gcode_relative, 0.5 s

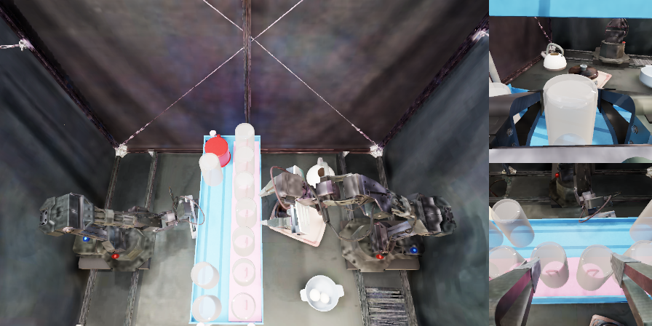R -2 -43 532, -2 82 -58, 100 3 1, 63. L 93 107 173, 25 -96 -13, -97 -25 1, 54. Camera -208 -7 1213, 43 2 -90, 1 -100 -1

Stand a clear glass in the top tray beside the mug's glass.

T1 G91 G1 X0.0 Y0.0 Z0.0 A0.0 B0.0 C0.0 S62.8
T2 G91 G1 X12.0 Y100.9 Z28.9 A0.1 B-0.3 C7.7 S41.0
